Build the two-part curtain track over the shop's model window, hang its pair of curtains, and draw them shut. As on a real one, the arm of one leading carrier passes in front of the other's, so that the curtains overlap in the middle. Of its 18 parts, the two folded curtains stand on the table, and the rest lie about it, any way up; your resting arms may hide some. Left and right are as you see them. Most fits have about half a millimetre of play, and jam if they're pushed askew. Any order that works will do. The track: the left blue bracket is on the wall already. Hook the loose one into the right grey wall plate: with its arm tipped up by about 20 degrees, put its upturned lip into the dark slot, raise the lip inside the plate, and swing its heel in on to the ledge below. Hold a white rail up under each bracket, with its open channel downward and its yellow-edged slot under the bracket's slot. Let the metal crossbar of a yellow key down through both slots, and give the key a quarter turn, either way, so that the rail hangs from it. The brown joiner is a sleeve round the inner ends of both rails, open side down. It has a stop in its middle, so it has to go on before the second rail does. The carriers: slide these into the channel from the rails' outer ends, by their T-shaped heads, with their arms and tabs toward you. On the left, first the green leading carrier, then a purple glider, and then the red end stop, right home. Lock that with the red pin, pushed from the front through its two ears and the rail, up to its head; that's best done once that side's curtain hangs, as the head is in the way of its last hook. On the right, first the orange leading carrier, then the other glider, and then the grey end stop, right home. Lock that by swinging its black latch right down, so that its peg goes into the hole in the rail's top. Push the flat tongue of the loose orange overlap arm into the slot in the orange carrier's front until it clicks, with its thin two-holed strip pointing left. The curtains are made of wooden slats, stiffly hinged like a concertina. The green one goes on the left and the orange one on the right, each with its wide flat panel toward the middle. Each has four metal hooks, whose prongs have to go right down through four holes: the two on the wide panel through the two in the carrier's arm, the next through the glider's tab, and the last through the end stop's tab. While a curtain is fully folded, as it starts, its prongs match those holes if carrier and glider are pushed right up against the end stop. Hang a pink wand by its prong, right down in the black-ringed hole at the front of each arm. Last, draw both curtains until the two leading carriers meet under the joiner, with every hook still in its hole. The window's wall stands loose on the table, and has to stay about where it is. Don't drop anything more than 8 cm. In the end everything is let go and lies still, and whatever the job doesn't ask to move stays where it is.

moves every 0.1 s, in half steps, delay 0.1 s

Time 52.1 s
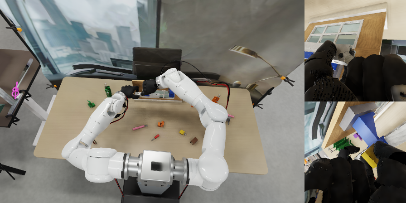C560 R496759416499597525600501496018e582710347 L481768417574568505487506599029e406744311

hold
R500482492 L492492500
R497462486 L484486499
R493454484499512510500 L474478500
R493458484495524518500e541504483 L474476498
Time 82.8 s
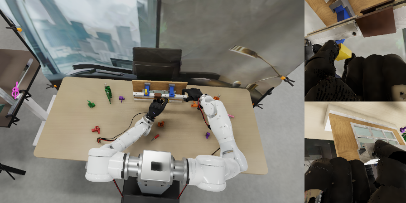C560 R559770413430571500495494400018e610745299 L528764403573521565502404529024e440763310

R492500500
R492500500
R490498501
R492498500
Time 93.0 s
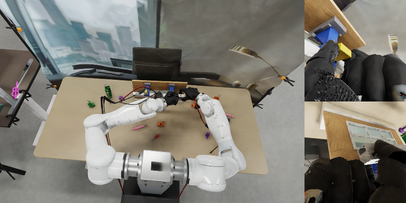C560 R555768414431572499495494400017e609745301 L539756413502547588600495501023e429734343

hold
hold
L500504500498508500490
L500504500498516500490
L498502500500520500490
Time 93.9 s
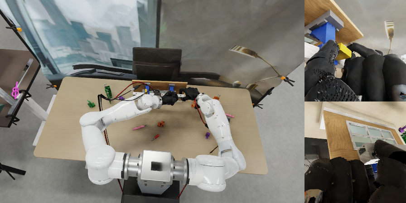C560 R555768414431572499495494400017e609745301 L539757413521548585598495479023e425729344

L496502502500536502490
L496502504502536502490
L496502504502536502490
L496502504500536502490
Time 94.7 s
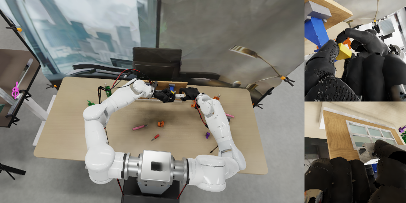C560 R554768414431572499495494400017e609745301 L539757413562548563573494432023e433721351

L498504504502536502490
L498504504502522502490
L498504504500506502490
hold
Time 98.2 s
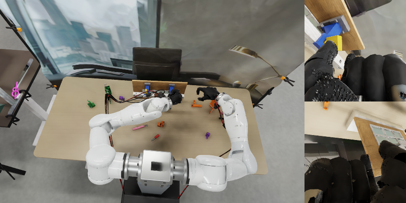C560 R584764412431572499495494400027e617737297 L541751408481567571593490534027e440737344

L512512503488460501500
L506512504492472500500
L504510502494482500500
L498506502498490500500
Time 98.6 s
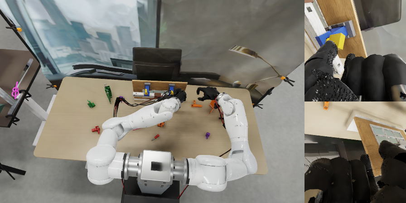C560 R584763412431572499495494400027e617737297 L542752409467571562584492553027e453742342

hold
hold
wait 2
L496510508496496504500
L495516514494492506500
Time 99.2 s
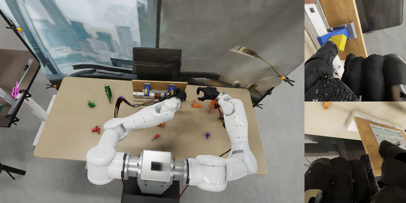C560 R584763412431572499495494400027e617737297 L542753409465571561583493556027e455743342

L497514516496492506500
L499506510
L496506508
L494506508
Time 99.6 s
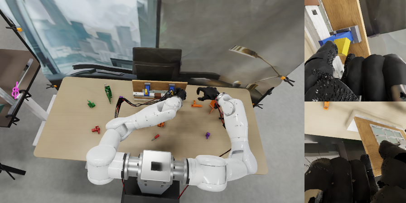C560 R584763412431572499495494400027e617737297 L541756411461572557580497559027e457742342

L494506506
L494508508
L495510510
L493508508
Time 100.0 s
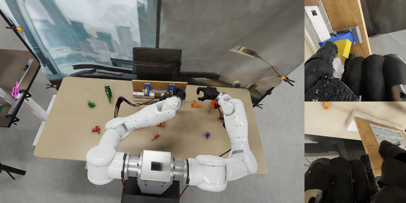C560 R584763412431572499495494400027e617737297 L540758413461572558581497559027e457742342

L496504504500500500475
L498500502500500500475
hold
hold
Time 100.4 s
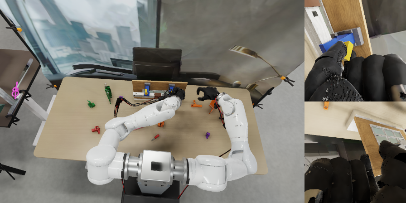C560 R584763412431572499495494400027e617737297 L540758413461572557580497559008e456742342

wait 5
L500502500500508500496
L500502500500516500496
L498500500500520500496
L496500500500522502496
L496500500500526502496
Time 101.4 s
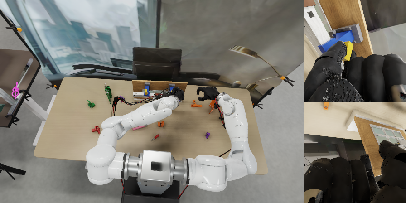C560 R584763412431572499495494400028e617737297 L540758413469572562588497547008e449740344

L496500500500528500496
L496500500500530500496
L496500500502534502496
L496500502502536502496e449454517
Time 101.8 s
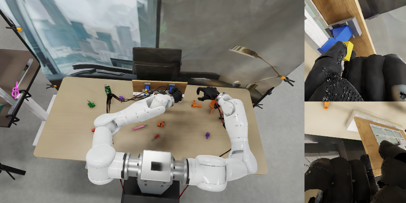C560 R584763412431572499495494400028e617737297 L540758413482572567596497529008e441736345

L496502502500536500496e453452515
L496500502500538500496
L494502502500538502496
L496502502500520502496
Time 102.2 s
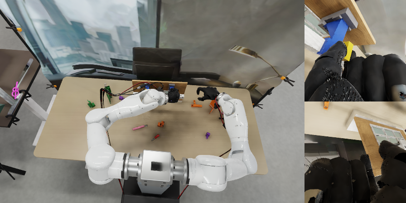C560 R584763412431572499495494400028e617737297 L540758413502572569600496501008e433728348

L496502502
hold
hold
L500502500500500500517
L500502500500500500517
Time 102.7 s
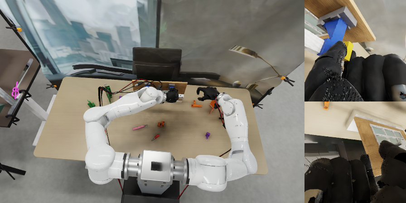C560 R584763412431572499495494400028e617737297 L540758413505572569600497496009e431725349

L500502500500500500511
hold
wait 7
L499484486
L498468470
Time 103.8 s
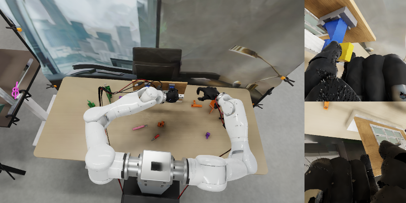C560 R584763412431572499495494400028e617737297 L539758413504572569600497497019e431725348

L496448468496488492500
L490442473489474487500
L477444481485462481500
L465448488483456479500
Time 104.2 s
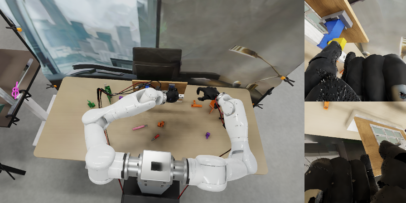C560 R584763412431572499495494400028e617737297 L536748408498577564598490515019e429729346

L449458491485454477500
L439462492486452475500
L421474493486452473500e470526468
L410478496486452473500e460520464
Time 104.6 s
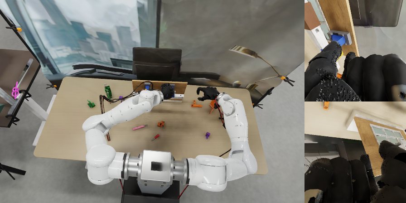C560 R584763412431572499495494400028e617737297 L525741407491584554586479546019e428736340

L390488499488452475500
L384492499490454475500
L376504500492456474506
L376508500492458474506
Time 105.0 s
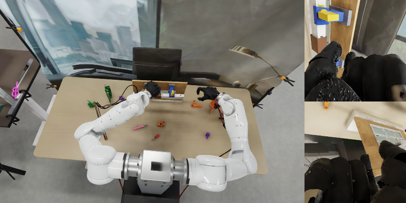C560 R584763412431572499495494400028e617737297 L502739408491589544560470574020e418739331

L374518500493462476500
L374518504497464478500
L374526504497466478500
L376528502497468478500
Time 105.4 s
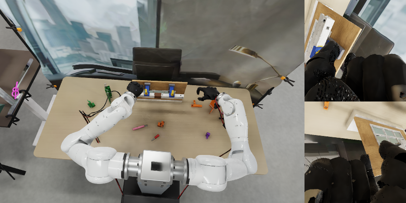C560 R584763412431572499495494400028e617737297 L477743408496592538531465588023e404739316

L374532502497468478505
L374534504497470480505
L374540506497470480500
L374544506499470478500
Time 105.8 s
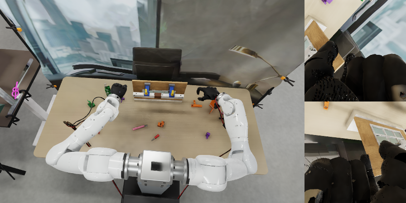C560 R584763412431572499495494400028e617737297 L449750410505593537502463593027e393733299

L376548506499472478500
L374550506497474478500
L374554506497474476505
L378556505499474476505
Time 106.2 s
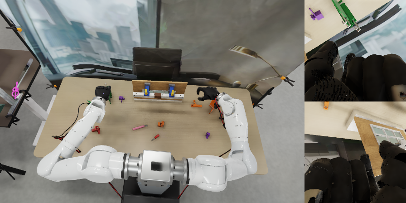C560 R584763412431572499495494400028e617737297 L425759411514591538479465591029e391731288

L382564505498476474505
L384564507498476472500
L386570509498476468500
L392574511500478466500
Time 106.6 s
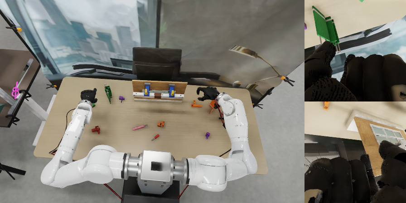C560 R584763412431572499495494400028e617737297 L405770413525588540461471588032e395736283

L401582514500478462500
L407590516497478458500
L433592514495482458500
L455588515496486460500
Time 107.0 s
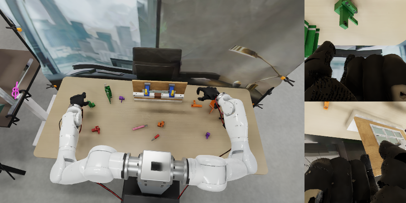C560 R584763412431572499495494400028e617737297 L385790415544578544441489580032e401744288

L481564513498492470500
L495544510499494478500
L502518506499498488500
L502506504
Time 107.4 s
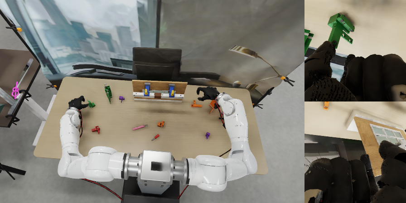C560 R584763412431572499495494400028e617737297 L382800417554571545437499578032e404747295

L502498504
hold
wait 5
L510510507
L519522515
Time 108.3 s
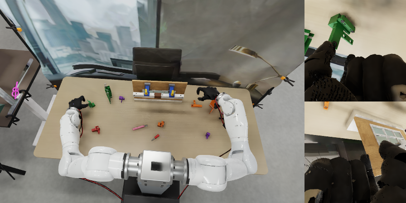C560 R584763412431572499495494400028e617737297 L383800417555571545437500578032e405748296

L515518511
L511514509
L511512511
L515514511
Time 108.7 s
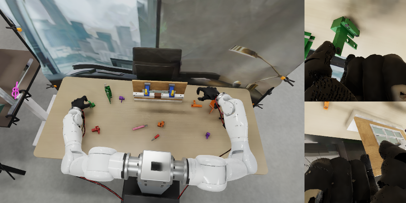C560 R584763412431572499495494400028e617737297 L386803420555570544437500578032e407749298

L508510507
L504508506
L504510506
L506510508
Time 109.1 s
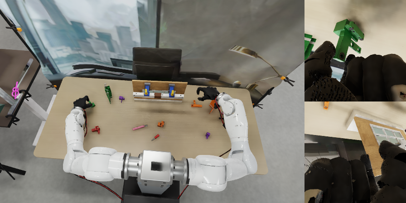C560 R584763412431572499495494400028e617737297 L388806421555570544437500578032e408750300

L506510508
L506508506
L502506504502498502467
L500502502502498502467
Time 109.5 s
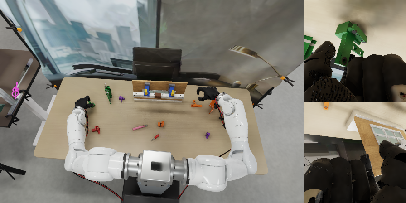C560 R584763412431572499495494400028e617737297 L389807422555570545437500578024e409750301

L498502498500500500489
L498502498498500500489
L498502498498500500489
hold
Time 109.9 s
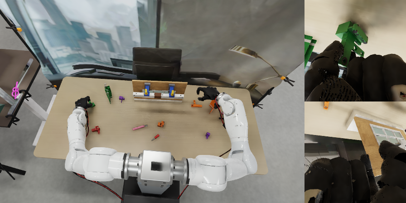C560 R584763412431572499495494400028e617737297 L389807423555570545437499578015e409751301

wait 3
R472490500498500504500 L498476498
R446478501496500508500 L498450498
R410466501495496512500 L502436502509512511490
R390462501493496512500 L506440504515524523490
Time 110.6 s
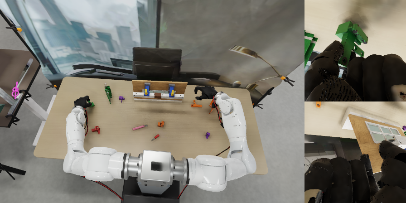C560 R578761412428570498494491401028e616738298 L389802422555571544438499578015e407749299

R380462501493494512512 L516458499518532531490
R378464501495492510512 L526466496518536535490
R378466501494490508516 L540470492518538535490
R378470501494490508512 L545468489518538535490
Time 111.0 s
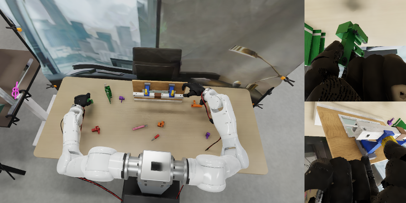C560 R552753412423563491499485401044e609742306 L393793421546579541464474590015e402745296

R378474501494490506515 L555470487518538535490
R376478502494488504511 L559470484518540535490
R374480502494486502516 L569472484518540535490
R376486502494488500512 L571472484518538535490
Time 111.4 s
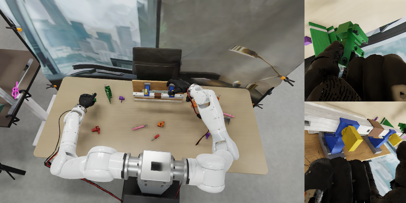C560 R531749413422560484506481402061e601744315 L403789418536584540494459591015e398741293

R376492502496488498517 L577472481518538533490
R376496500498486496512 L579472481516538533490
R376500500498486494516 L583472481518538535490
R376502500498488492511 L585472483518540535490
